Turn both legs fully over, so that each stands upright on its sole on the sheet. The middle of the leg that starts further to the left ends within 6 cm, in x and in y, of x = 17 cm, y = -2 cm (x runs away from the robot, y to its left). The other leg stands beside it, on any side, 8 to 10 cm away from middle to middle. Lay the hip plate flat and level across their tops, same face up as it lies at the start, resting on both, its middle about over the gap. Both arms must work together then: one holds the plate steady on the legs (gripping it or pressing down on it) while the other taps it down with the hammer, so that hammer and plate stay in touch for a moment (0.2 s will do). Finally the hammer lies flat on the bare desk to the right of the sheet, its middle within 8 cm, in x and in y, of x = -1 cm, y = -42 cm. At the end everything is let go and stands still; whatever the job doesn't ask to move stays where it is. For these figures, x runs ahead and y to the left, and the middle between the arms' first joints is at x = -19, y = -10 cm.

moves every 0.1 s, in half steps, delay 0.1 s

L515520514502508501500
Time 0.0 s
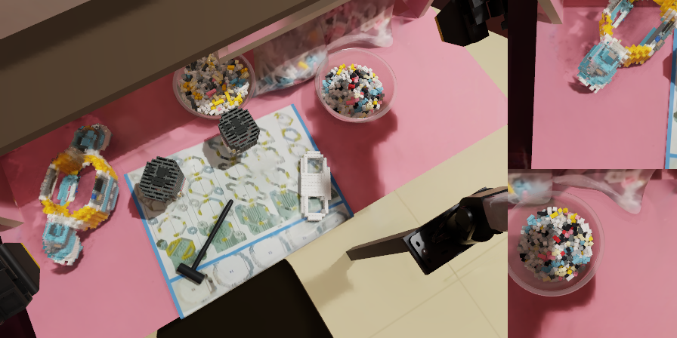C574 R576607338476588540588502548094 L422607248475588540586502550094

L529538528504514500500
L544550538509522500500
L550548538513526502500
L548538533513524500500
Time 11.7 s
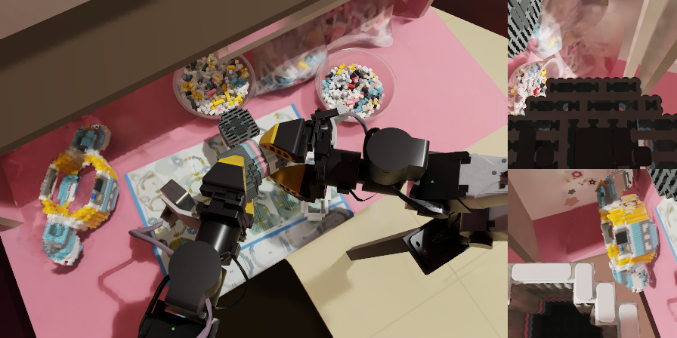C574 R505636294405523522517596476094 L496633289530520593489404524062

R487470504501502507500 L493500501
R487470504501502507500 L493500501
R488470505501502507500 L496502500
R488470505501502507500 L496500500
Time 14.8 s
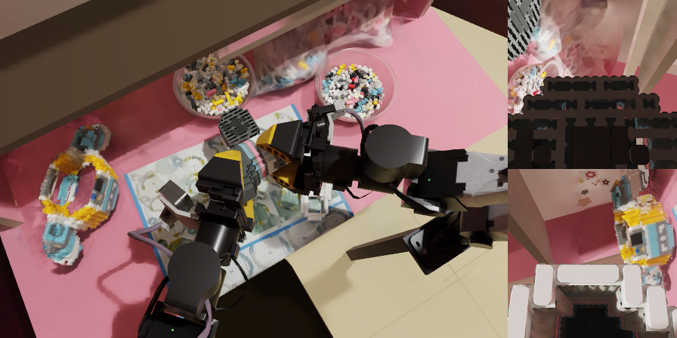C574 R503633295405519523513596476062 L496632289529520594489403524093

L492486476
L487480458505500498500
L486474448508500497500
R479492501510500494490 L484480443505500498500
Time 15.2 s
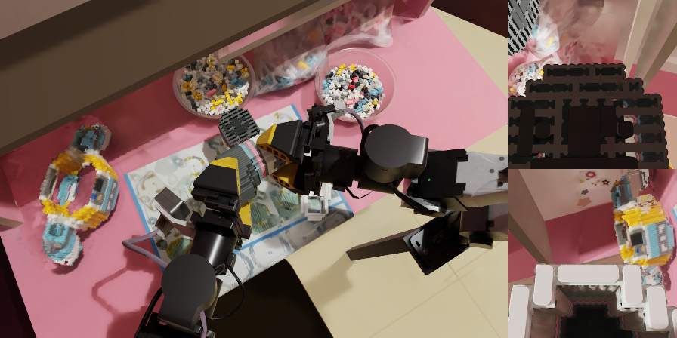C574 R503633295405519523513596476062 L494630283529517594488403521093

R457482501519500485490 L484484443
R444486501526500475490 L483486445503500499500
R445496504531502469490 L482484446
R452506507535504462490 L471490450
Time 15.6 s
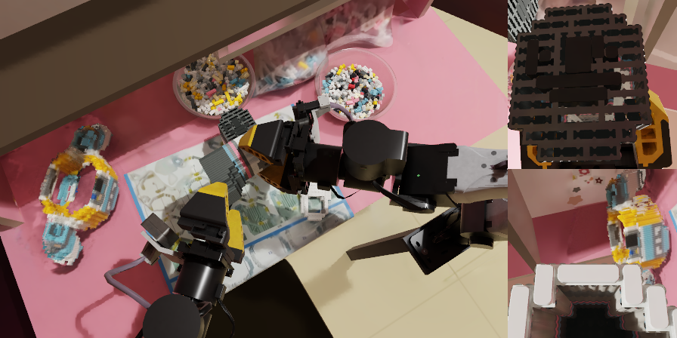C574 R496631294406527523523596482062 L491627275529517594488403521093

R457512510536504460490 L463492453503500499500
R459508511538504461490 L457498461
R461508512538504461490 L459506466499504502500
R462510513537504458490 L463510470496506503500
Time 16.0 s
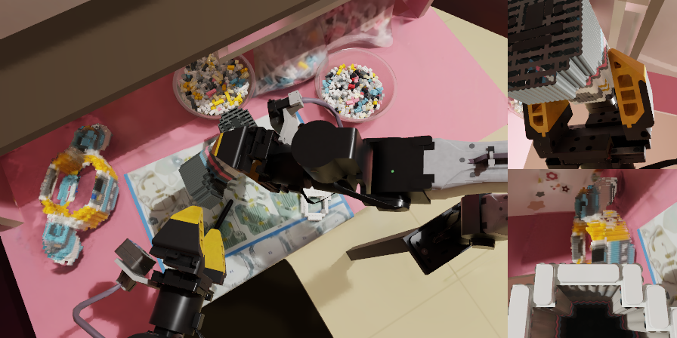C574 R488634293414544527545589496062 L483625268526515596487403518093

R464510513537504458490 L471512472496510503500
R464508513538504459490 L477506475499512502500
R464508513538504459490 L479506476500512500500
R464512513538504459490 L483506476500514500500
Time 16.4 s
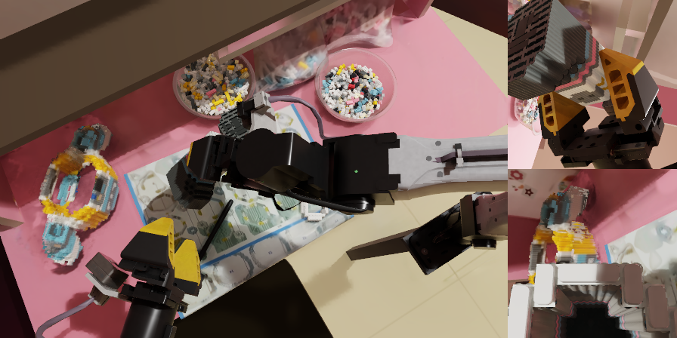C574 R481636293427558535565575510062 L474626264523517596487403520093

R466512514537504458490 L483506476500514500500
R468516515537504458490 L486506475497514501500
R469518518538504459490 L487504476500514500500
R470522519538504459490 L489494477502514501500
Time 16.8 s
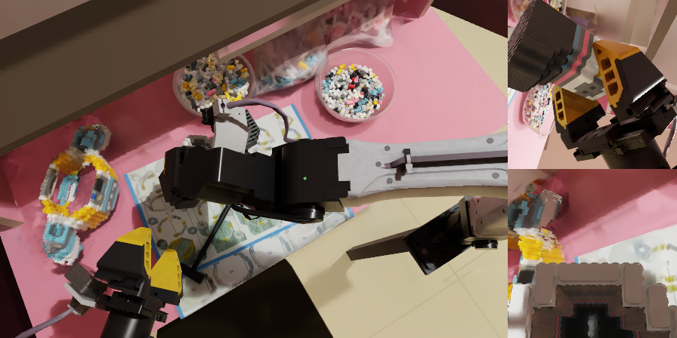C574 R475639294442568544580556520062 L467628261523519595487403522093

R472526520538504456490 L487490478504514502500
R475532523538504456490 L486488479504514502500
R475536523539502457490 L483482480505514503500
R481546529539502457490 L483476480506514505500
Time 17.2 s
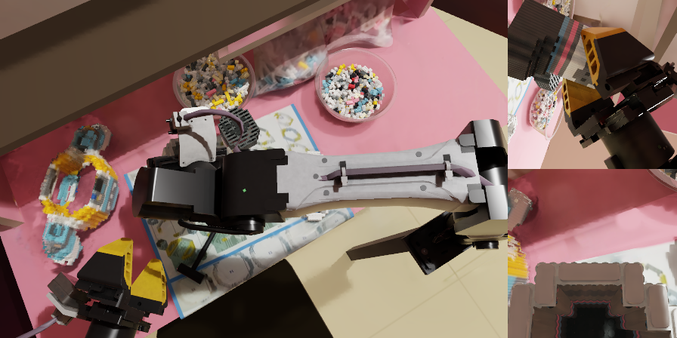C574 R469644295458573555591531527062 L461630258523520595486404524093

R487552530538502454490 L481468479510514507500
R499560533531502464490 L486464484511514510500
R506556532523502476490 L491466487511514510500
R514548530516500481490 L496468489509512509500
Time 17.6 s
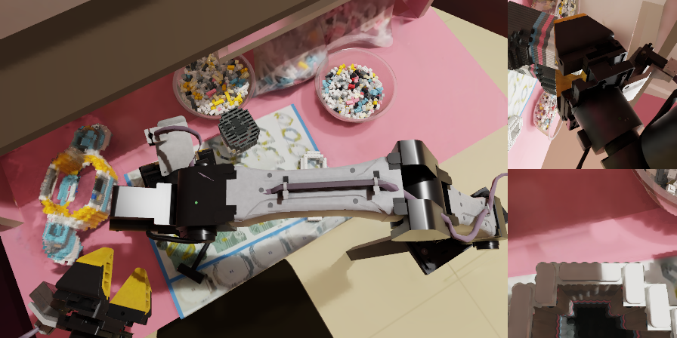C574 R466654298473572564595508531062 L455631255525521595485404525093

R518540527513502484490 L499468493509510509500
R520548523511502483490 L500470496509510509500
R518550527510502485490 L497472496508508506500
R519554530510504485490 L497474496506506505500
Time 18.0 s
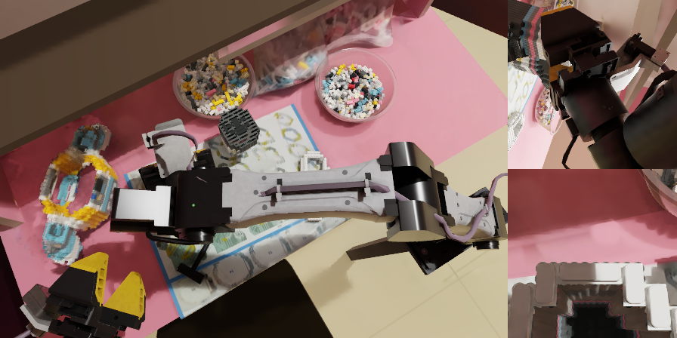C574 R466655299472571565594507532062 L454630253527520594486404524093

R521554530510504485490 L497474496504506504500
R521546529509504487490 L499474497506504505500
R521544526509504487490 L498474499505504507500
R521542526509504487490 L498474499506504505500
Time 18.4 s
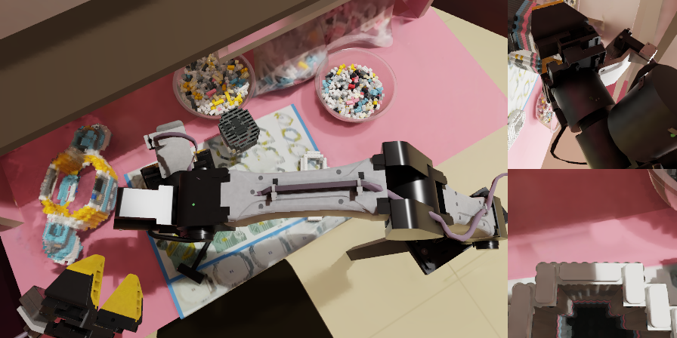C574 R465659300473571565594507532062 L454630253528520594486404524093

R521544526509504487490 L496474498504504504500
R522546527508504484490 L496476498504504504500
R523542525508504484490 L498474499506504505500
R521536524507504486490 L499474502505504507500
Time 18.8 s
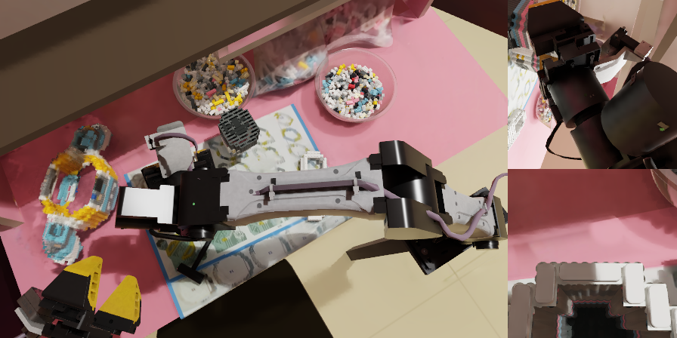C574 R465661300473570566594506533062 L453631252528520594486404525093

R522532522509504487490 L502474501506504505500
R521530521508504488490 L501474503504502504500
R522530522508504488490 L502476501504502504500
R523530521507504486490 L502478501
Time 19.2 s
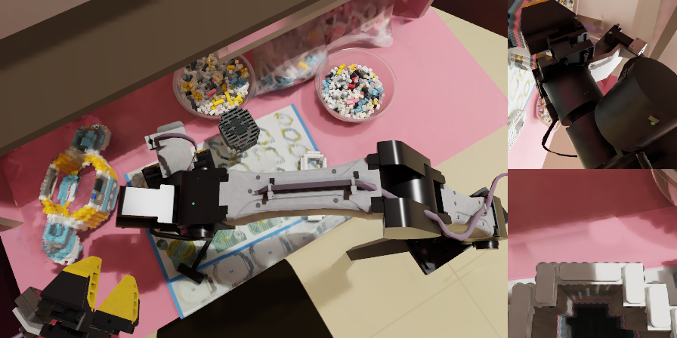C574 R465662301473570566594506533062 L453629252528520594487404524093

R518522518505504489490 L502486501
R512512513505504494490 L503494499
R509506504
R506506501
